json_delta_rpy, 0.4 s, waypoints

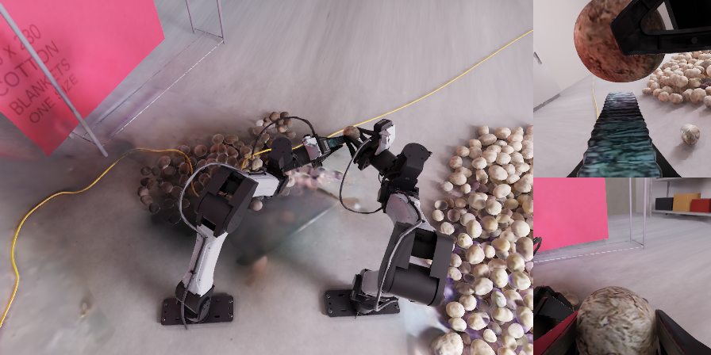R 389 -227 274, 83 56 1, 56 -83 -2, 44. L 411 -193 216, 28 -95 14, -86 -31 -40, 23. Camera -166 25 929, 55 0 -84, -4 -100 -2

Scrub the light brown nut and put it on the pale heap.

{"right": {"position": {"x": -3.0, "y": 37.0, "z": -12.2}, "rotation": {"roll": 0.0, "pitch": -2.2, "yaw": 0.8}, "grip": 0.00}, "left": {"position": {"x": 1.6, "y": -4.2, "z": 0.5}, "rotation": {"roll": -0.2, "pitch": -0.2, "yaw": -0.2}, "grip": 0.00}}
